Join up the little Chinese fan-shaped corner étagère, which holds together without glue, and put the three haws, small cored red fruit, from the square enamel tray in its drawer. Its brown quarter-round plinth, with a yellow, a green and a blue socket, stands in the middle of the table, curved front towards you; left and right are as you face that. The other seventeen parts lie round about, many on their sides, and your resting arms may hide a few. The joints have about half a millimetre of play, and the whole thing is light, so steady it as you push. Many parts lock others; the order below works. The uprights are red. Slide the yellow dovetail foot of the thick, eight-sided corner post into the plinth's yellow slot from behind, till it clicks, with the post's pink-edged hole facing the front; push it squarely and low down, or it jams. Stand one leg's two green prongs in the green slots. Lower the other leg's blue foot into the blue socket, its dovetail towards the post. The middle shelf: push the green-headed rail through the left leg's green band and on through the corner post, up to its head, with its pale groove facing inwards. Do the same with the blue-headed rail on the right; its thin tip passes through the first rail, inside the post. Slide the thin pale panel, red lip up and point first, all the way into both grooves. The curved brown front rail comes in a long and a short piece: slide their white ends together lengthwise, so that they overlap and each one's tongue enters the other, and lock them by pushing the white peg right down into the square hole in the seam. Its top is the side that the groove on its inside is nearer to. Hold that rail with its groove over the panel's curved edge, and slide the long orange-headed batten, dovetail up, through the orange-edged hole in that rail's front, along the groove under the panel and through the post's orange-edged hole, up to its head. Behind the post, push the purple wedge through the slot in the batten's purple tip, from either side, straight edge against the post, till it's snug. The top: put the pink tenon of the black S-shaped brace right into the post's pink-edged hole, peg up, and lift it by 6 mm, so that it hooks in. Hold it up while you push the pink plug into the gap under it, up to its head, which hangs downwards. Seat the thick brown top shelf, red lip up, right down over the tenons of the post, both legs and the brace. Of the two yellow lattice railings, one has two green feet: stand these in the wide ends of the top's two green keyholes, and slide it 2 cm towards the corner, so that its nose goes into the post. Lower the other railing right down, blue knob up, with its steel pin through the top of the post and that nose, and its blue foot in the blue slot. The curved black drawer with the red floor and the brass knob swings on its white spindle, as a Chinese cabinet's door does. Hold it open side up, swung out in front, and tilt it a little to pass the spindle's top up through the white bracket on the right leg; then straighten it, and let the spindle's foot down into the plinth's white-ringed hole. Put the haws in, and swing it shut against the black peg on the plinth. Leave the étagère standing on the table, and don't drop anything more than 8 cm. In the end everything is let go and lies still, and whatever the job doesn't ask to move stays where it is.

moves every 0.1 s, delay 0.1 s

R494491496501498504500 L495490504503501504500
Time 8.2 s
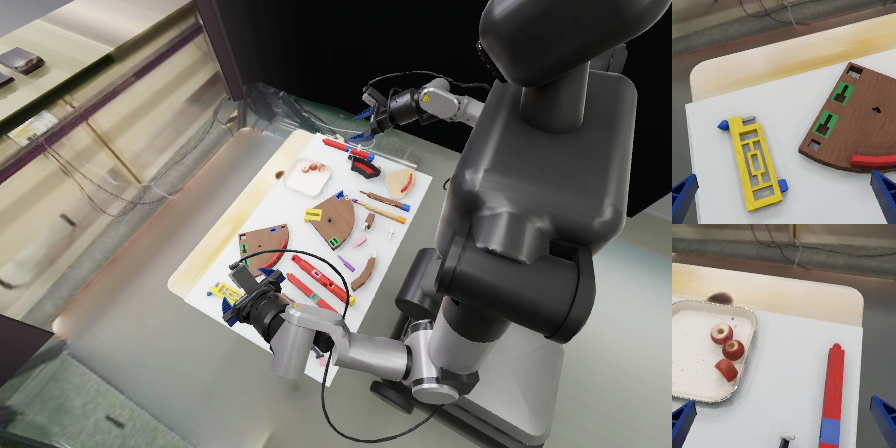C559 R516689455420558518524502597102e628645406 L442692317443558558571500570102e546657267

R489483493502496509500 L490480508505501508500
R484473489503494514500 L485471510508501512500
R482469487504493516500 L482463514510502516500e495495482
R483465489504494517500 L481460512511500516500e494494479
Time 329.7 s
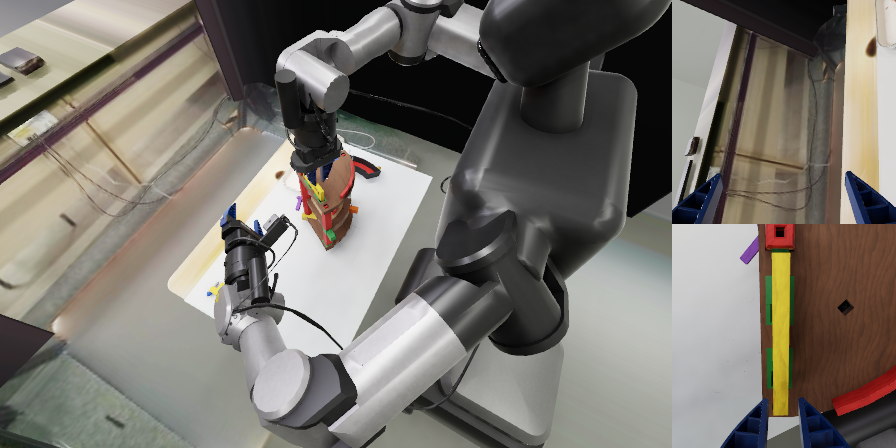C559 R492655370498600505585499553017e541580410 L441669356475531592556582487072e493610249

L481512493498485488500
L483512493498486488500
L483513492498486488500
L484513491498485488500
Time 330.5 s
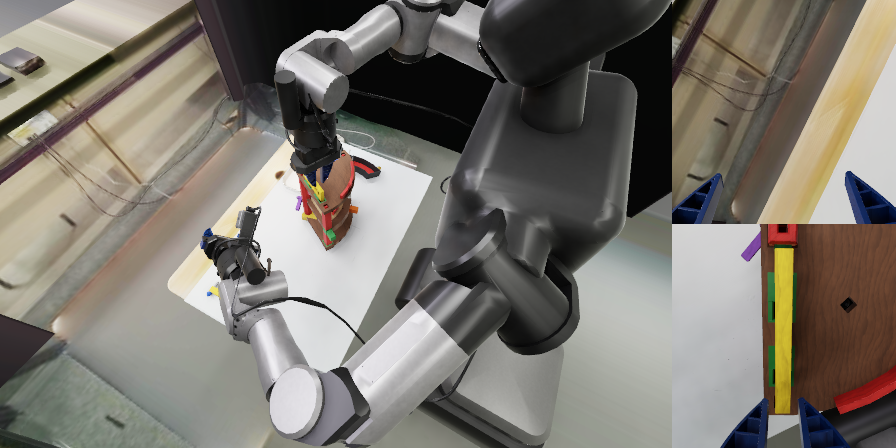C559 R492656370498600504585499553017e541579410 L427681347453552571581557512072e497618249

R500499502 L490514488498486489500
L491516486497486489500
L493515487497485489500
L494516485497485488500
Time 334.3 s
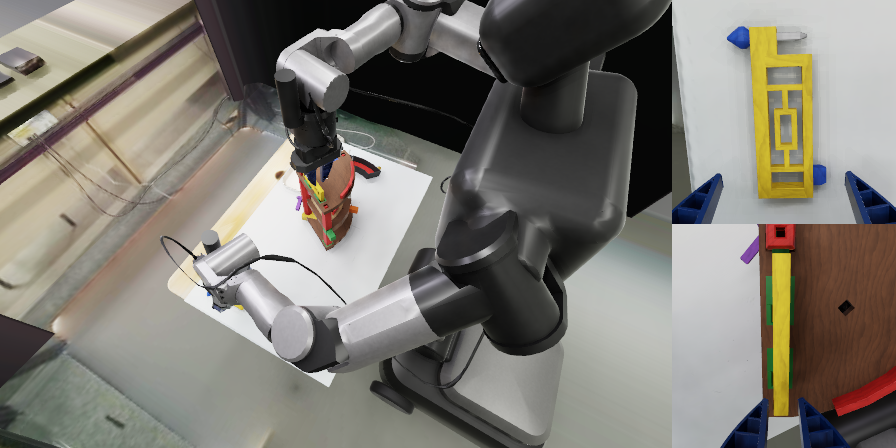C559 R492655370498600505585499553017e541578410 L430718318478597507547504588071e493628275

L497513502500500500495
L497510501
L498506501
L498505500
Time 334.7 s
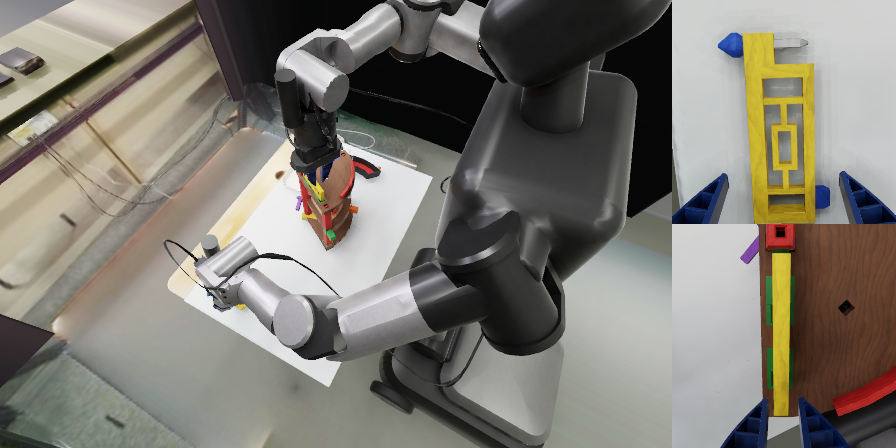C559 R492655370498600505585499553017e541578410 L428722318478597507548504588066e493629280

L498505501
L499506501
L499506501
L498506501
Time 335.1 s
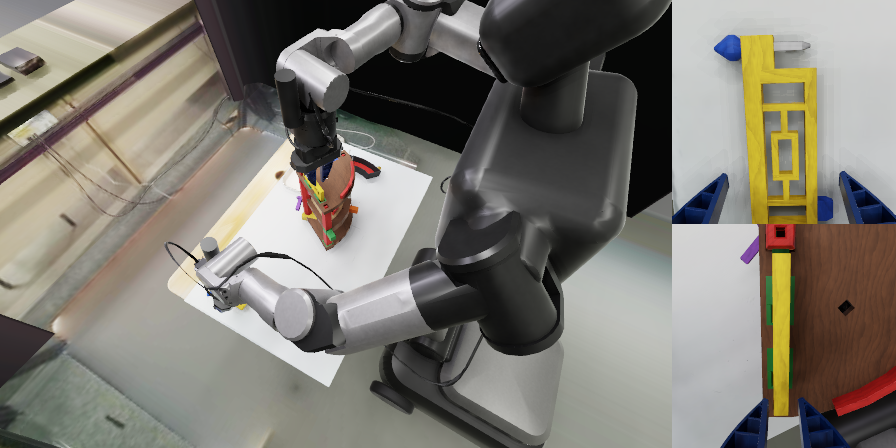C559 R492655370498600505585499553017e541578410 L428725319478597507548504588066e493629283

L498505501
L499502501500499500460
L500500500500499500460
L500500500500500500460
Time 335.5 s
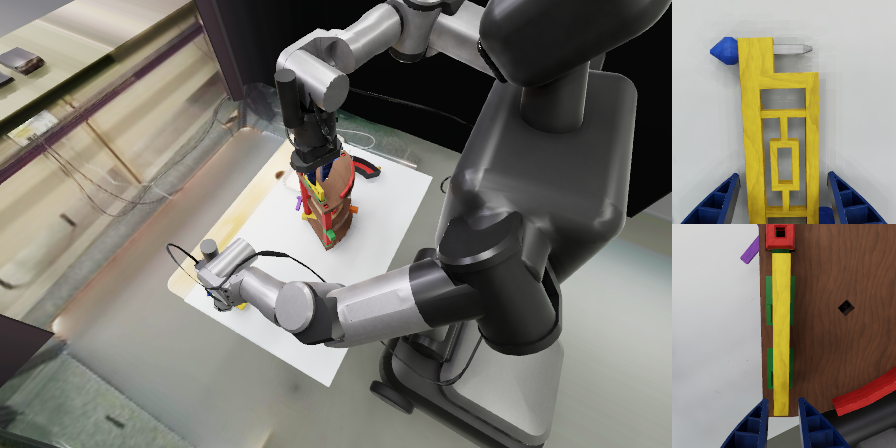C559 R492655370498600505585499553017e541578410 L427726319478597507547504588046e493629285

L500500499499500500461
L500500499499500500461
L500500500500500500461
hold
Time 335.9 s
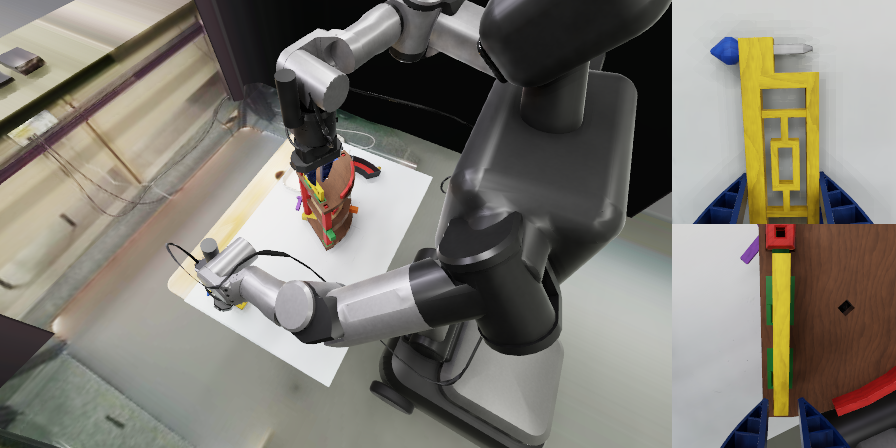C559 R492655370498600505585499553017e541578410 L427726319478597507547504588040e493629285

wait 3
R498499499500500501513 L500495499
R497498499500500503513 L500492499
R497498499499500504507 L500492498
R497498499499500503500 L500494498
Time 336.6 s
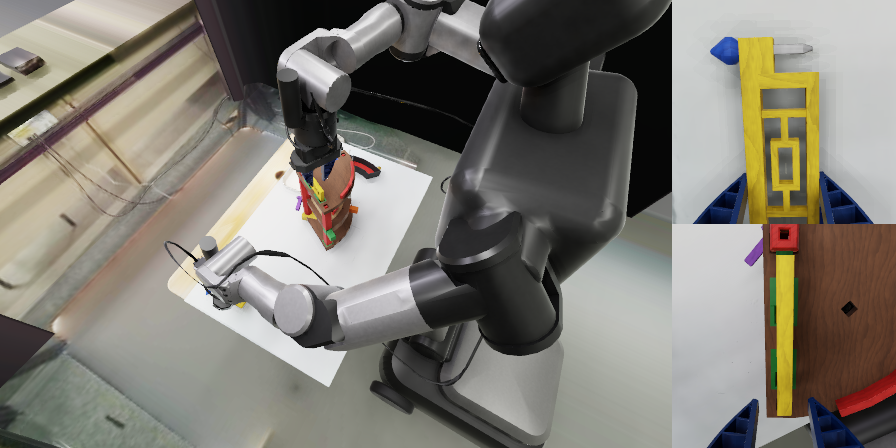C559 R491655370496600504585501552029e542578411 L427724320478597507547504588040e493629284

R497498499499500503500 L500494498
R498498498 L500494498
R498498498499500502500 L500494498
R498499499500500502500 L500495498
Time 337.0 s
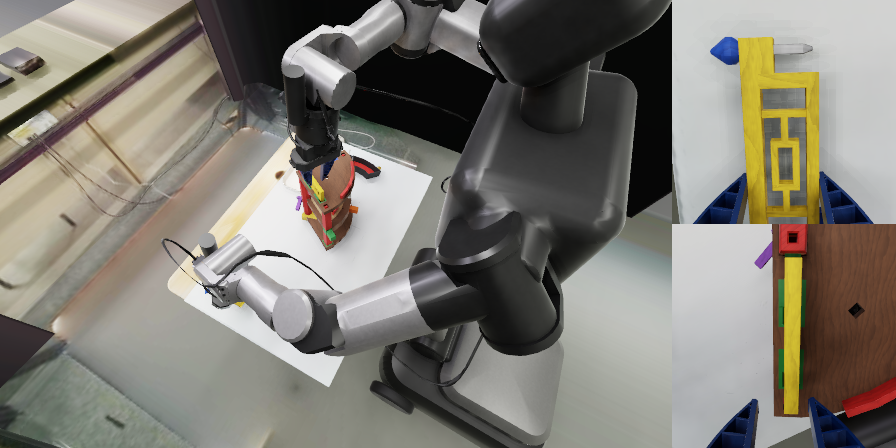C559 R490654370492600503585505552029e543578412 L427722320478597507547504588040e493629282

L499497498
L500500498
L500500498
L500500498
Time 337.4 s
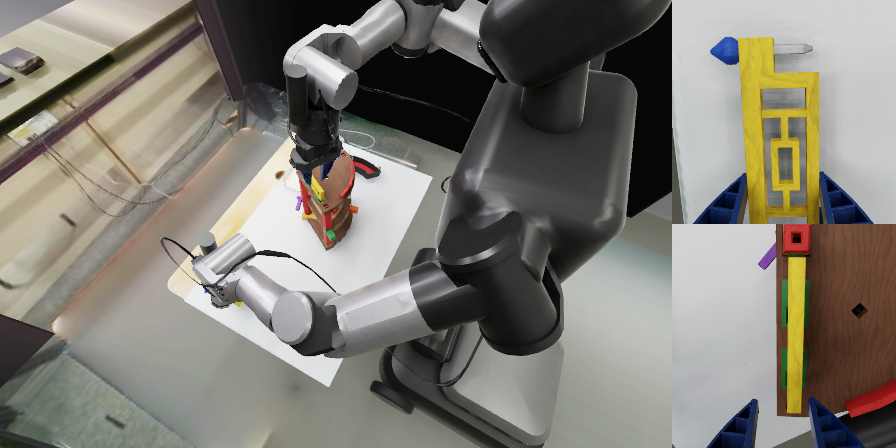C559 R490654370491600504585506552029e543577413 L427721319478597507547504588040e493628281

L500500498
L500500498
L500500498
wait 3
Le495493499
hold
L497499500
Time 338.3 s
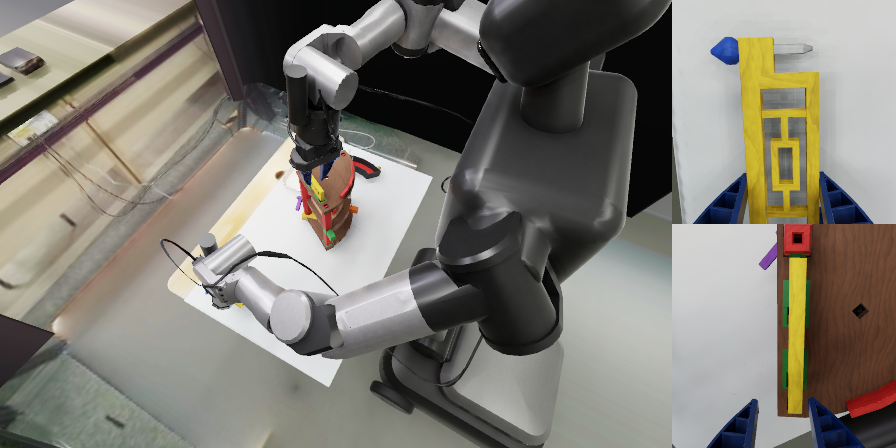C559 R490654370491600504585506552029e543577413 L428721319479597507546504588040e492627280

L499499502
L500499502
L500499502
hold
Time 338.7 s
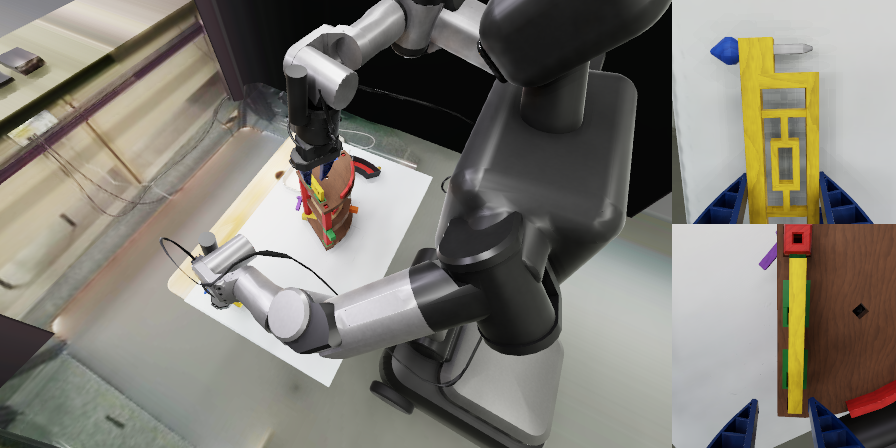C559 R490654370491600504585506552029e543577413 L427721319478597507547504588040e491626280

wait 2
R493501497498500508500 L498494499501496499490
R486501494497500516500 L495488496502491499490
R488501494497499518500 L492477497503485499490
R489501493497498518500 L493471499504483499490
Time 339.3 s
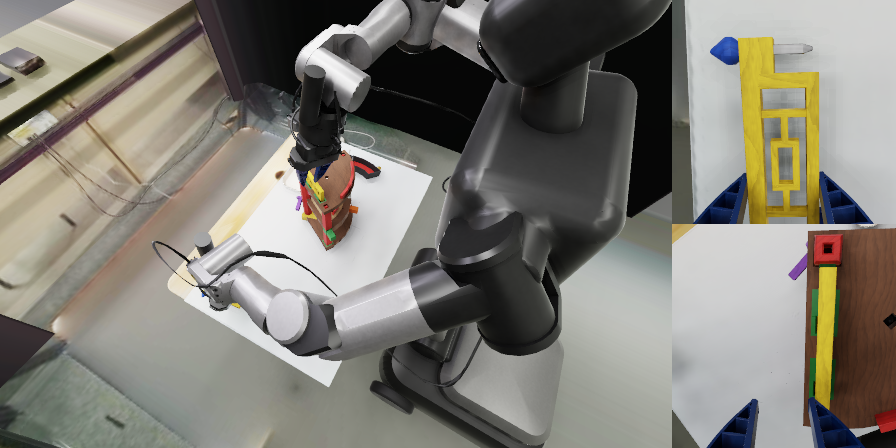C559 R485654368475597501583521551029e546578417 L427718317479598506538502593040e491625279

R490500494496498518500 L496466504505483499490
R491499494496499518500 L499464505505482499490
R493498494497499517500 L502463508505483499490
R495497493497499516500 L503463510504484499490
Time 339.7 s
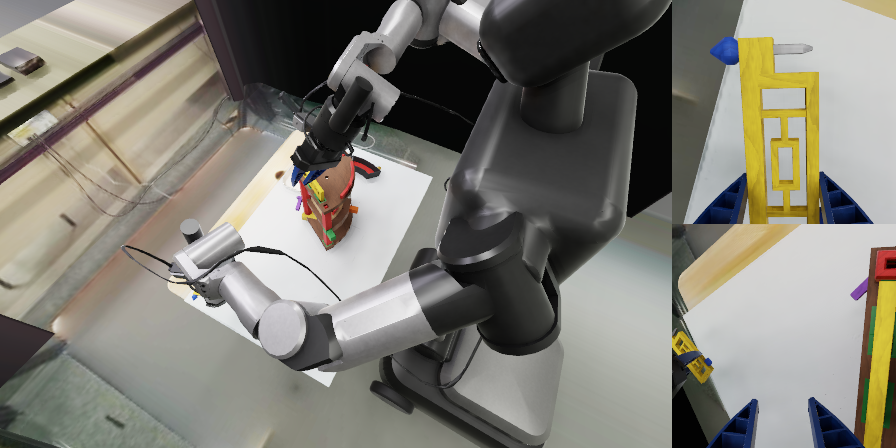C559 R479652366449586496573546550029e551579424 L426704318479598506511496599040e489621274

R498499496498499510500 L502474508503490499490
R499499497498499509500 L503474510503490499490
R495494496497500513500 L507470510503486499490
R498497496498500511500 L505470513504490500490
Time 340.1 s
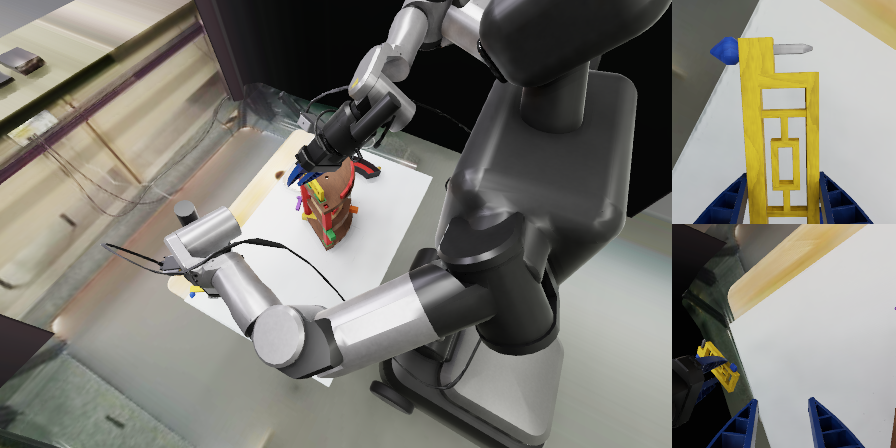C559 R476650364433574493562561549029e554583428 L428693320480598506491492599040e488618272

R500497496498499510500 L506471513503490500490
R499494497498500512500 L509469513503487499490
R500496498498500511500 L508469515504489499490
R502496497498500510500 L508470514503489499490
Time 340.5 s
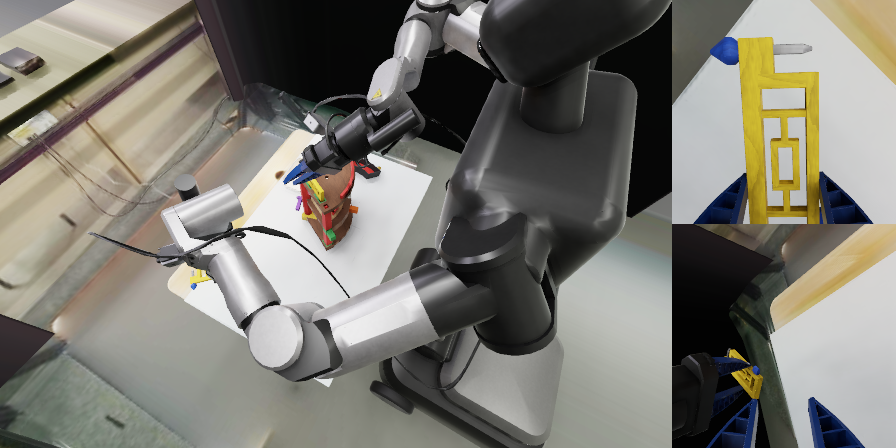C559 R474647363421560491550573547029e556589431 L431681325481598507474488596040e486614272

R501494498497500511500 L510469516503488499490
R502494498497500511500 L511468518504489500490
R503495499498500511500 L512469519504489500490
R504493498498500512500 L513469519503489499490e494482507
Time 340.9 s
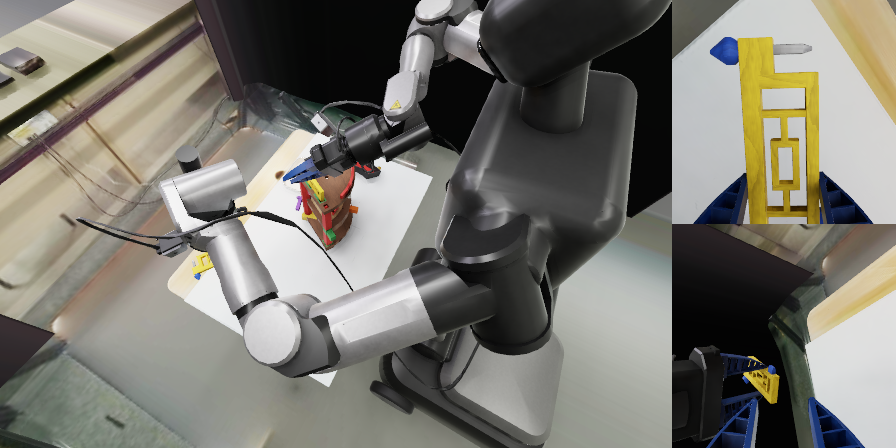C559 R474642362411545488535582545029e560596432 L436669330481598507456485589040e485611274

R504494498498500511500 L513470520503489499490e493479507
R505495498497500511500 L511470517503489500490
R506493498497500512500 L514470518503489499490
R507495498498500510500 L514471519503489499490
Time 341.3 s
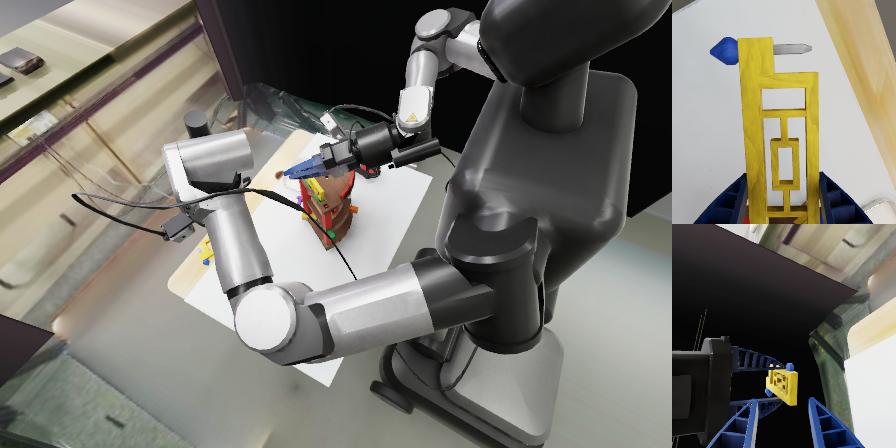C559 R475637361404526487518589542029e564605433 L441658337481598508441482579040e483604277

R507494498498500511500 L515471521503489499490e496477510
R508492498497500512500 L516471521504488499490e496473509
R508495500497501510500 L512472517503489501490
R508495500497501511500 L514474518502489500490
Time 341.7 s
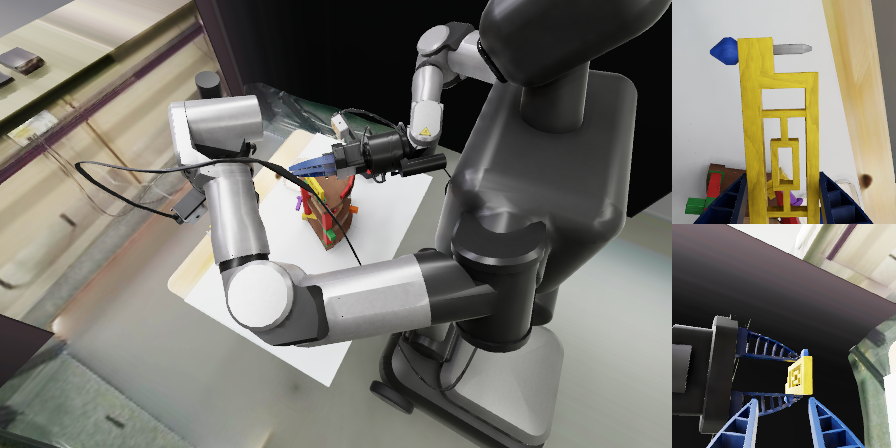C559 R478633360401508486502592539029e569612433 L447646345481598509427480565040e481597281

R508494500497500513500 L517475521503488499490
R507498501498500510500 L515477520504490499490e499477511
R503502500499500508500 L515477519503488499490e500473510
R500503499499500508500e507518492 L515475519503485500490
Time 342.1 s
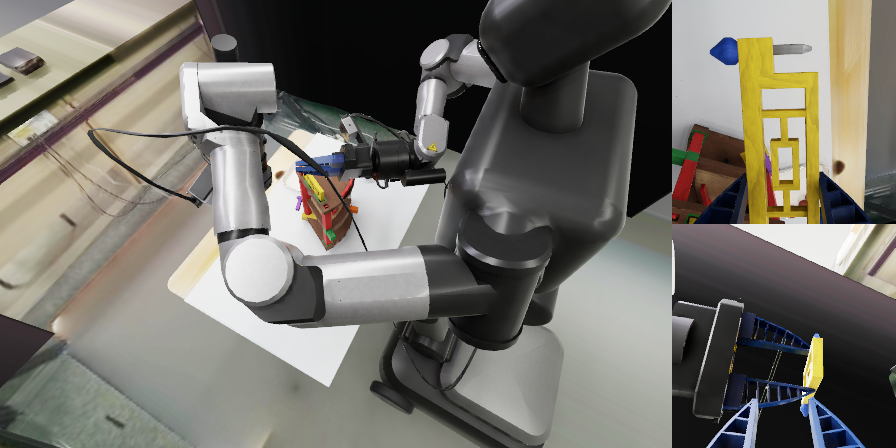C559 R480629360402490486485592535029e573619432 L453637352482598510416480550040e481591287

R499505499499501506500e505515493 L514481517503490500490
R499504501 L515483518503489499490
L518482520503485498490e504477514
L514486516503491499490e504475507
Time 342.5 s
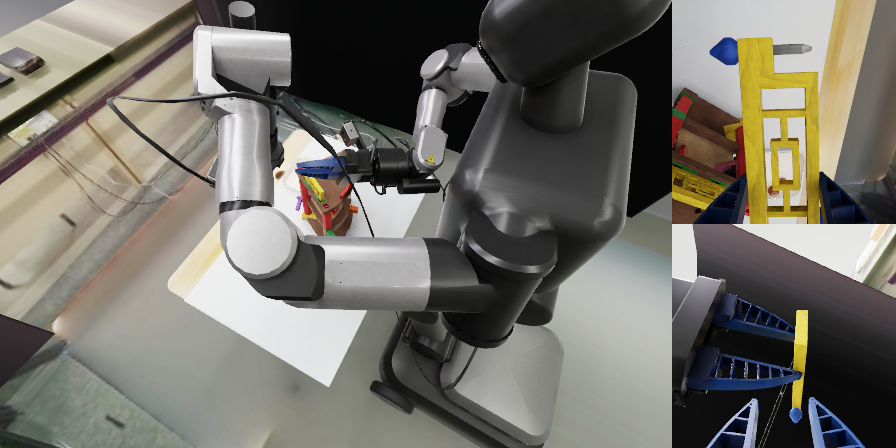C559 R481630360402483486479592534029e574623430 L459630359482598510407480531040e482585292

L508489512502491500490
L510490512503487499490
L513491514503490499490
L511494511502491499490e504483505
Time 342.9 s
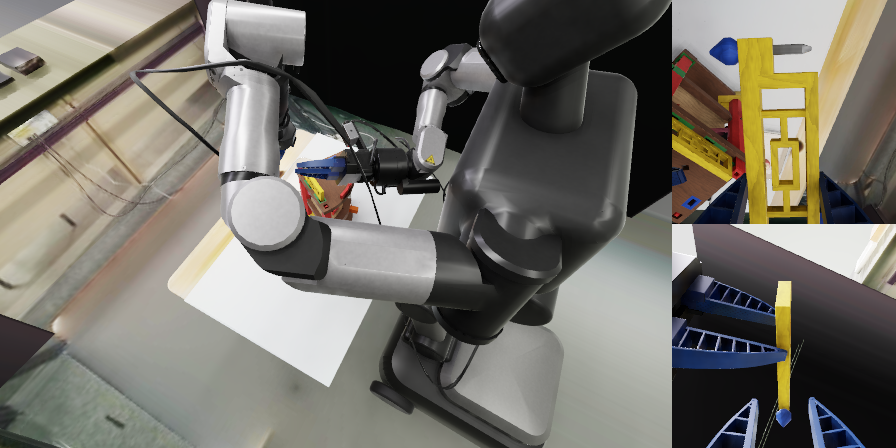C559 R480630360402483486479592534029e574623430 L464625364481598511403480514040e483578296

L510496510502491499490e505480503
L505496507502492501490
L505498506501493500490
L505499506501495500490
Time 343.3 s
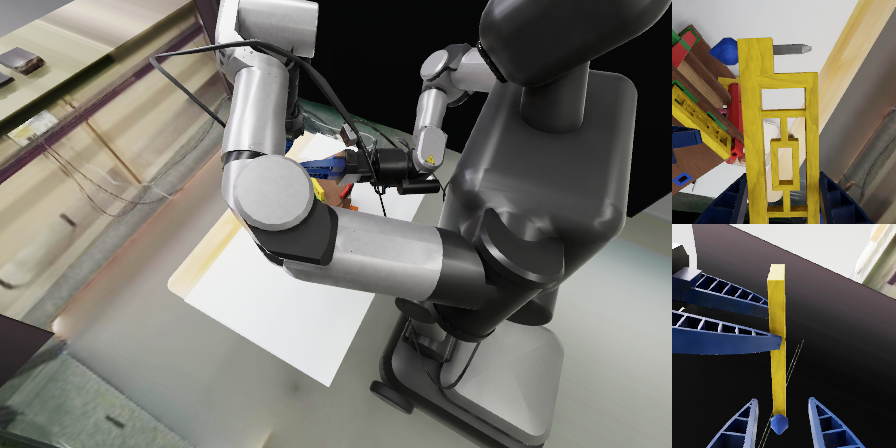C559 R480630360402483486479592534029e574623430 L467624368481598511402481501040e485573298

L505500506501495500490e504487501
L505501505501495500490e504485500
L503500504501494500490
L503500504501495500490
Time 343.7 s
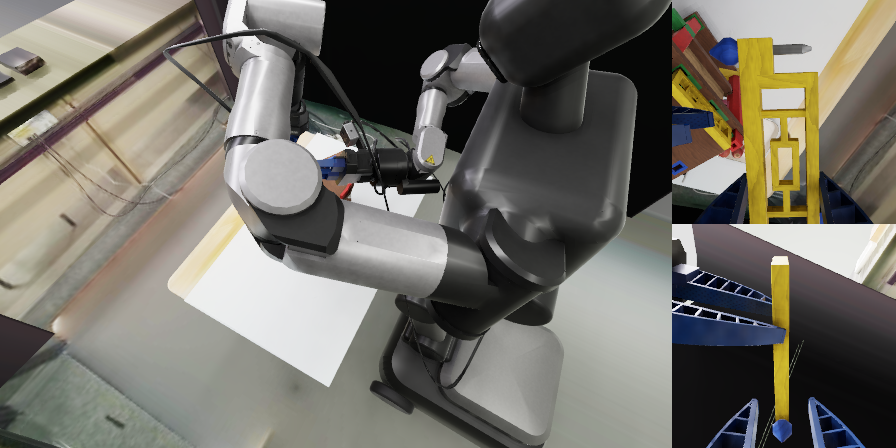C559 R480630360402483486479592534029e574623430 L469624370481598511402482492040e486570299

L503500503
L501500502
hold
hold
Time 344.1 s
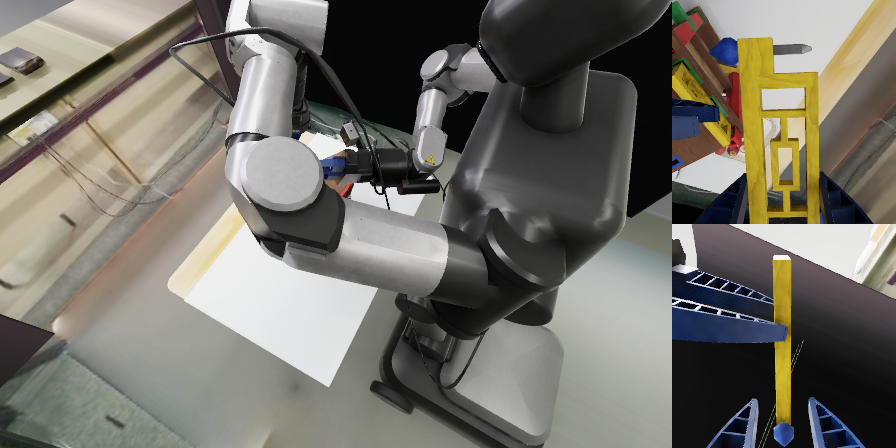C559 R480630360402483486479592534029e574623430 L470625370481598511402482489040e486570299

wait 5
R493499500
R487498499500499500500
R486496498
R490497499
R493498499
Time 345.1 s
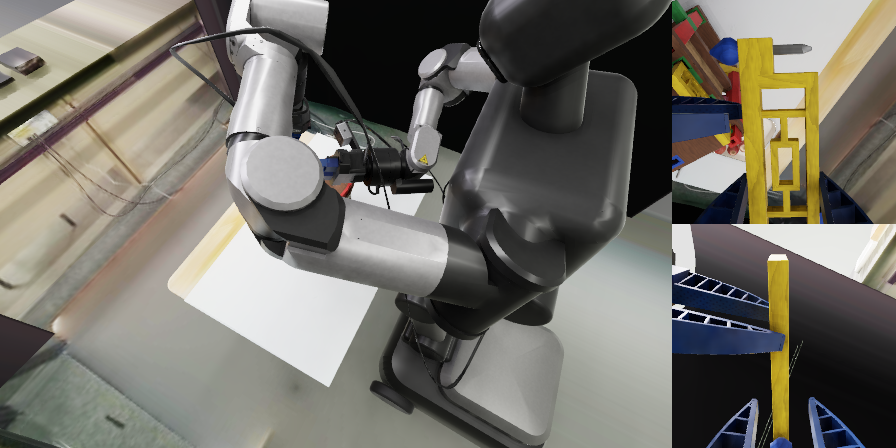C559 R476630360402483486479592534029e572623430 L470625370481597511402482489040e486570299

R493498499
R492497498
R492497498
R493497499
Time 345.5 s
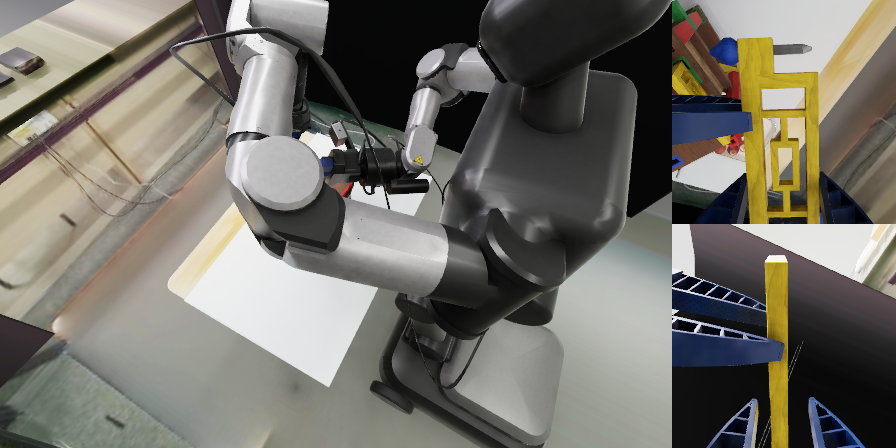C559 R474629359402483486479592534029e570622429 L470625370481597511402482489040e486570299

R494498499
R497498499499499500471
R499498499499499500471
R499499500500500500485
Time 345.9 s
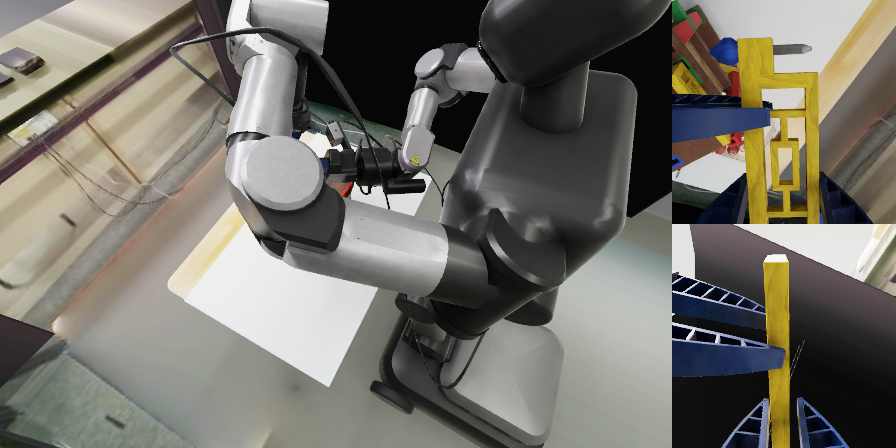C559 R472629359403483485479592534013e569622428 L470625370481597511402482489040e486570299

R499500501500500500492
R499500501500500500492
R499500501500500500492
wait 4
L501500500500500499516
L501500500500500499516
L501500500500500500513
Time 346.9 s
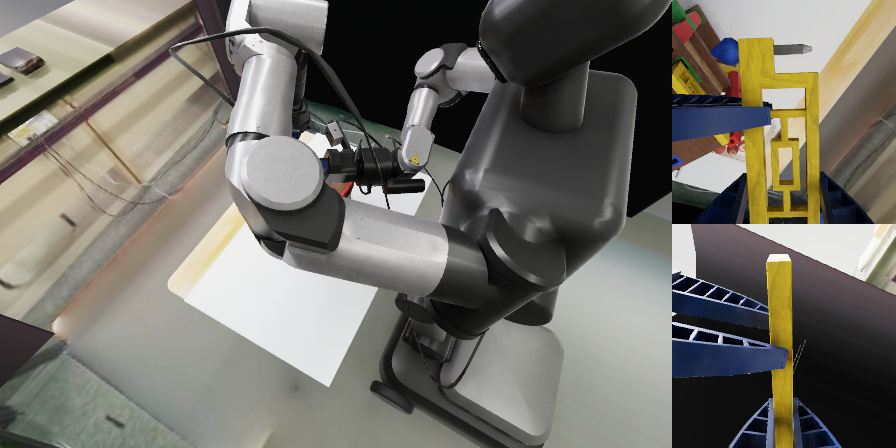C559 R472629359403483485479592534009e569622428 L470625370481598511402482489047e486570299

hold
hold
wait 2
L501492499
L502486499
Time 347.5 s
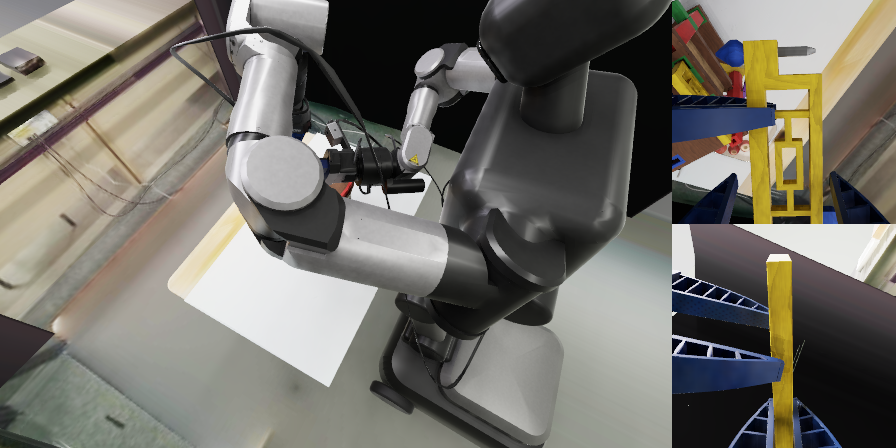C559 R472629359403483485479592534010e569622428 L470624370481598511402482489054e486569299

L503484500
L502487499e505485497
L502490499e505485496
L499491498
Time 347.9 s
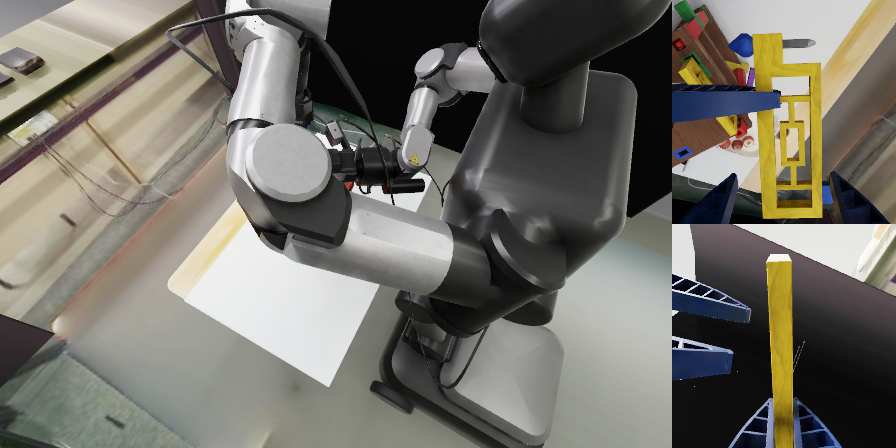C559 R472629359403483485479592534010e569622428 L471619370481598511402482489054e487566299

L500493499
L500494499
L501494499
L501493499e504491497
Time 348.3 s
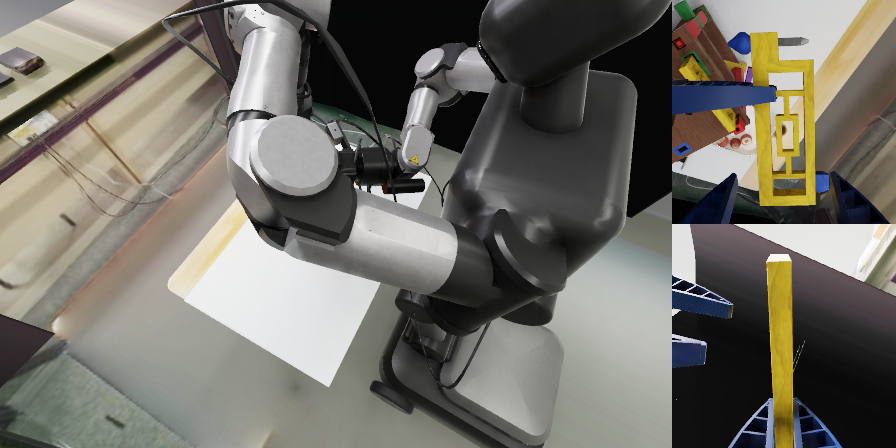C559 R472629359403483485479592534010e569622428 L471616370480597511402482489054e489563299

L501495500e504491497
L499498500
hold
hold
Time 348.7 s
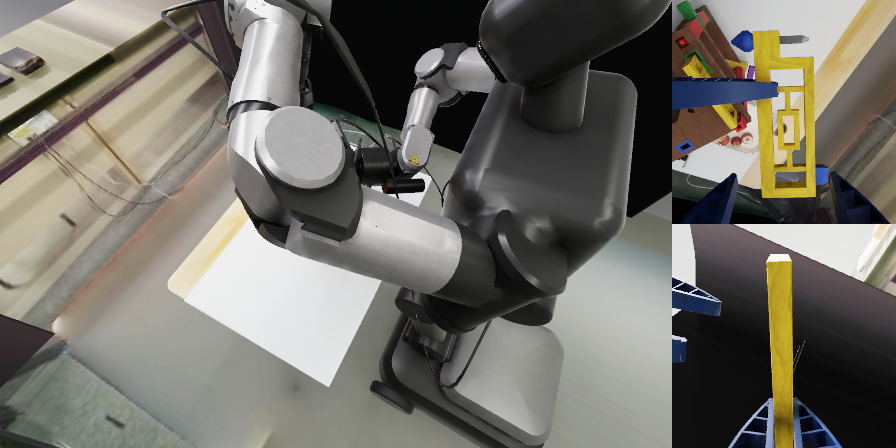C559 R472629359403483485479592534010e569622428 L472615370480597511402482489054e489561299

hold
Le494514502
Le490527506
L502502501e490534510
L502502501
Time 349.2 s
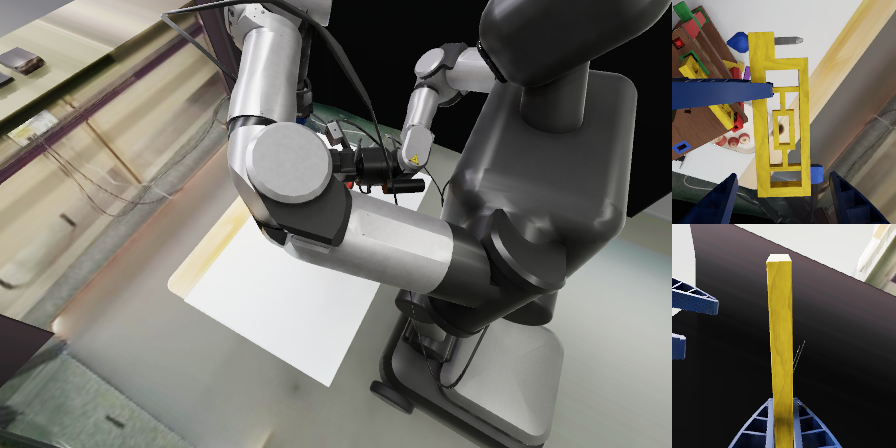C559 R472629359403483485479592534010e569622428 L471614369479597510403480489054e488566300

L502503501
hold
hold
hold
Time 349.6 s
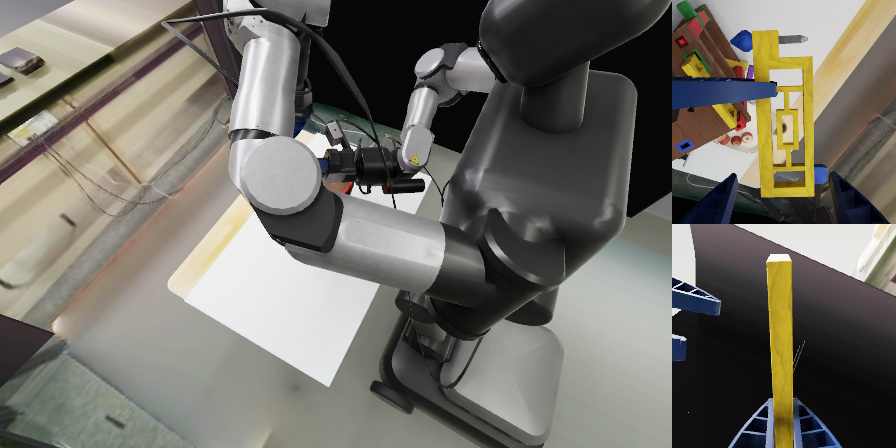C559 R472629359403483485479592534010e570622429 L472615370481597511402482489054e486571301

hold
R506509507499500499491 L503497500505501499500
R511519515498500498491 L506494500509502497500
R512528523494501493491 L511499500511503496500
R511529526491501491491 L517507502512503496500e494500465
R510523522492501492491 L516510501511503497500e496498467
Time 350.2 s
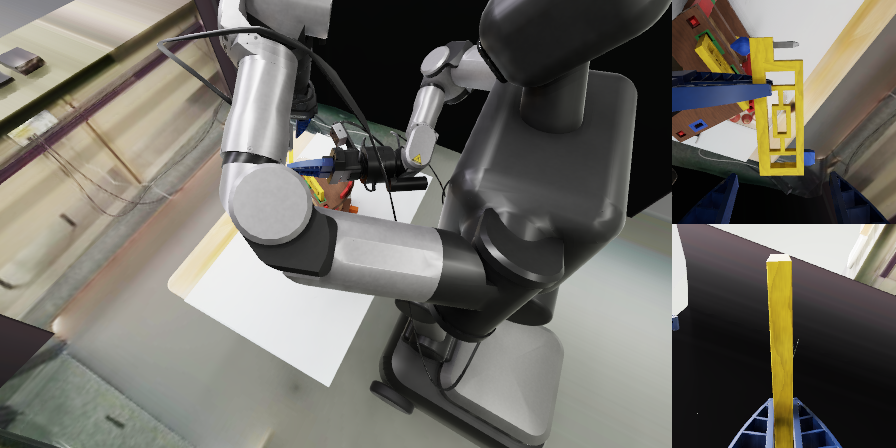C559 R475635365402487486483595527010e575622432 L476614371485596524401487490054e484573294

R507521521492502491491 L516516499511503498500
R505519521490503489491 L522524501513504496500
R504512517492503492491 L517520500509503497500
R503510517492504491491e512497506 L515520500510502497500
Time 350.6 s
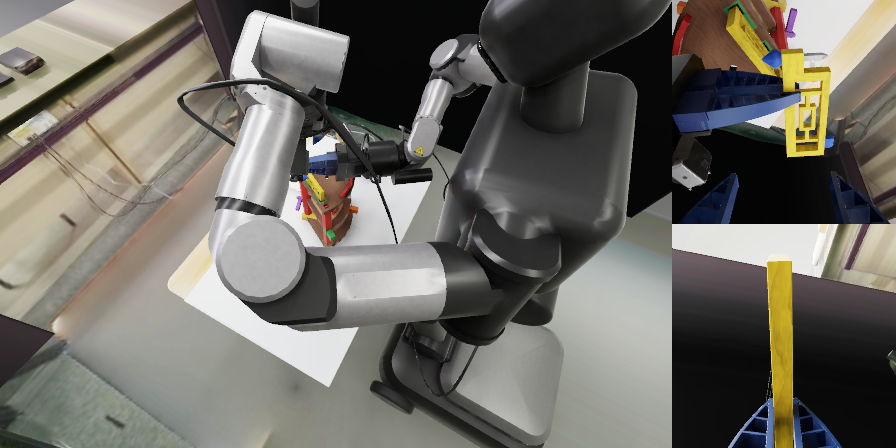C559 R478643374400498490497599515010e581620436 L484621372491591541400493493054e482577280

R503514521489505487491 L519522503515503496500
R503511524489507487491 L514520499513503495500
R502509524490509487491 L507511498510503496500
R501506523491510488491 L501503499506501498500
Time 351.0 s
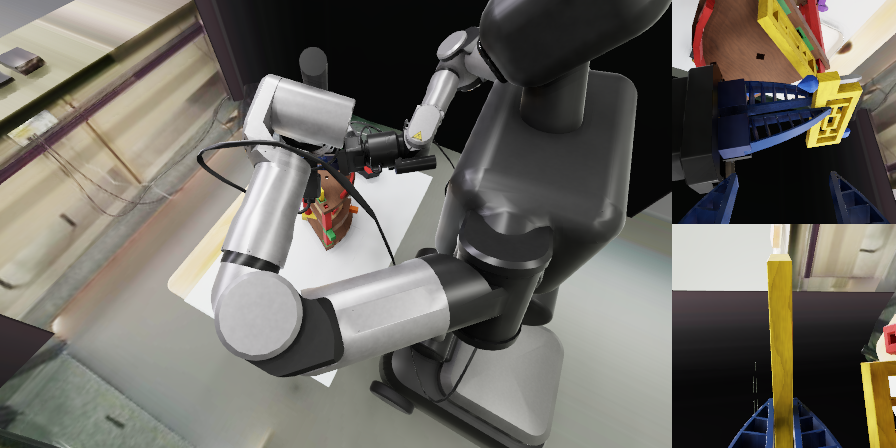C559 R479649383401516498516599500010e584616439 L490628373498582557400499497054e482584270

R501504523491510488491
R502504523492511488491
R501501523493512489491
R501500521493513490491
